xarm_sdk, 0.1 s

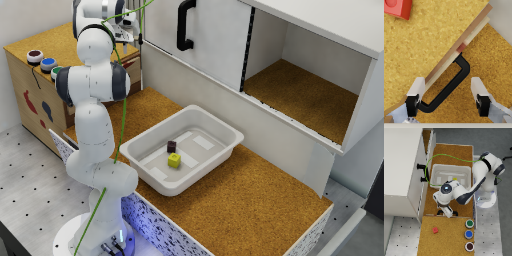R 399 404 272, 10 10 -99, 66 -75 -1, 66. Camera -620 -923 1254, 58 50 -64, 69 -72 5
arm.set_servo_cartesian([398.6, 404.2, 271.6, -179.7, -8.2, 41.0])
arm.set_gripper_position(691)

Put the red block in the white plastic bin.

arm.set_servo_cartesian([406.4, 438.4, 272.7, -180.2, -9.2, 36.6])
arm.set_gripper_position(695)
